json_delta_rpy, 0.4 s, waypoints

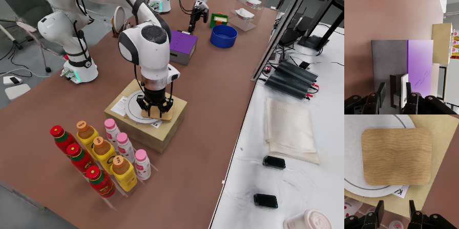R 615 -727 220, 0 0 -100, 94 35 0, 45. L 416 157 97, 7 -88 -47, 4 -47 88, 33. Camera 846 -1122 841, -22 55 -80, 90 44 6

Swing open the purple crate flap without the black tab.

{"right": {"position": {"x": 0.0, "y": 0.0, "z": -30.0}, "rotation": {"roll": -0.1, "pitch": -0.1, "yaw": 0.2}}, "left": {"position": {"x": 2.1, "y": -15.7, "z": 5.0}, "rotation": {"roll": 0.1, "pitch": -0.3, "yaw": 0.2}, "grip": 0.39}}
